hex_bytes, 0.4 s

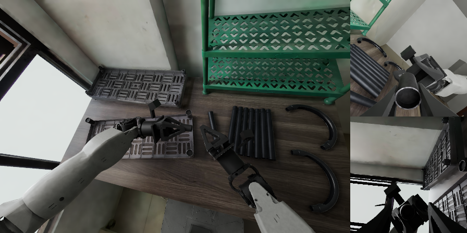R 6 446 149, -55 -6 83, 3 100 9, 45. L -64 446 161, 99 -11 -10, -15 -71 -69, 26. Camera 623, -18 89 41, 98 20 0

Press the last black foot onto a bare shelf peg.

8E57F68117FD6615C37DA76C85148E93E5C28E0FFF
